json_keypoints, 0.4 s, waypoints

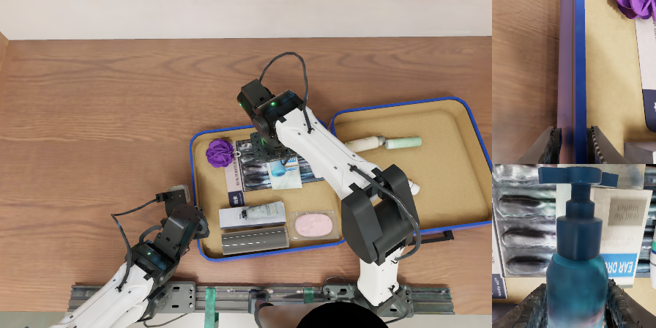R 333 -37 119, 8 -5 -100, 19 -98 7, 35. L 206 160 44, 64 -16 -75, 13 -94 31, 15. Camera 18 16 914, 34 2 -94, 1 -100 -2
{"right": {"points": [322.6, -30.9, 238.8, 327.4, -10.4, 117.6, 337.7, -64.0, 121.3]}, "left": {"points": [129.0, 178.6, 134.0, 208.1, 143.5, 49.0, 203.5, 176.1, 38.4]}}

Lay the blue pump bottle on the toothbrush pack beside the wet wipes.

{"right": {"points": [332.6, 7.6, 206.6, 337.7, 29.4, 86.3, 344.2, -17.8, 87.5]}, "left": {"points": [128.9, 178.7, 133.8, 207.5, 146.8, 47.8, 203.9, 172.8, 39.3]}}
